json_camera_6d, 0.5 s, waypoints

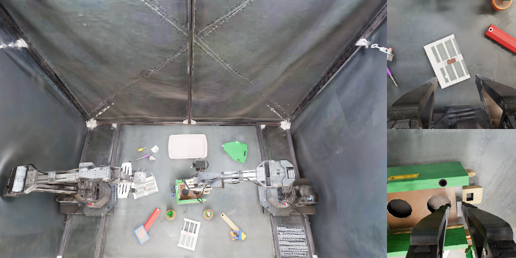R 40 313 1173, 2 44 90, 100 -2 -1, 15. L -268 261 1066, 33 40 85, 0 90 -43, 51. Camera 1243, 3 -44 -90
{"right": {"position": [0.040, 0.313, 1.173], "rotation": [-0.016, -0.900, 0.436, 1.000, -0.023, -0.010], "gripper": 0.015}, "left": {"position": [-0.268, 0.261, 1.066], "rotation": [0.944, -0.144, -0.296, 0.003, 0.903, -0.429], "gripper": 0.051}}

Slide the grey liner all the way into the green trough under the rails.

{"right": {"position": [0.044, 0.299, 1.145], "rotation": [-0.013, -0.900, 0.436, 1.000, -0.019, -0.009], "gripper": 0.014}, "left": {"position": [-0.267, 0.261, 1.067], "rotation": [0.949, -0.141, -0.281, 0.005, 0.901, -0.434], "gripper": 0.050}}
